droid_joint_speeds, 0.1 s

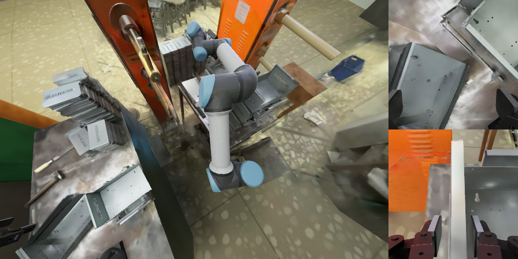R joints -203 -40 52 -117 -129 65, 782 -767 211, -5 -66 -75, -100 6 2, 28. L joints -204 -117 115 -89 -91 17, 328 410 326, 0 -2 -100, -66 -75 1, 85. Camera 151 -182 792, 31 -20 -93, -53 -85 0

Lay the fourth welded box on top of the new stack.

[0.01, -0.05, -0.08, 0.14, 0.00, 0.01, 0.67, 0.00, 0.00, 0.00, 0.00, 0.00, 0.00, 0.00]
